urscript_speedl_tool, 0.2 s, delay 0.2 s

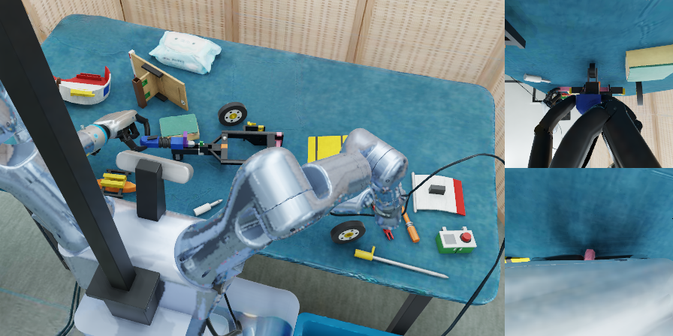R 75 1049 660, 6 97 25, -100 5 5, 9, tips -4 101 105, -24 109 136, -25 80 84, -39 82 69, -57 80 62. L -258 987 809, 83 55 -7, 9 -1 100, 27, tips 26 93 114, 56 115 139, 46 80 85, 53 84 62, 67 80 48. Camera 1058, 1 80 59, 100 -1 0

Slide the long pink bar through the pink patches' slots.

speedl(in_tool([-0.028, 0.001, 0.009, -0.01, 0.00, -0.01]), a=5) # right
rq_move(255) # right
set_thumb([0.000, 0.000, 0.000]) # right
set_index([0.000, 0.000, 0.000]) # right
set_middle([0.000, 0.000, 0.000]) # right
set_ring([0.000, 0.000, 0.000]) # right
set_little([0.000, 0.000, 0.000]) # right
speedl(in_tool([0.000, 0.000, 0.000, 0.00, 0.00, 0.00]), a=5) # left
rq_move(255) # left
set_thumb([0.000, 0.000, 0.000]) # left
set_index([0.000, 0.000, 0.000]) # left
set_middle([0.000, 0.000, 0.000]) # left
set_ring([0.000, 0.000, 0.000]) # left
set_little([0.000, 0.000, 0.000]) # left
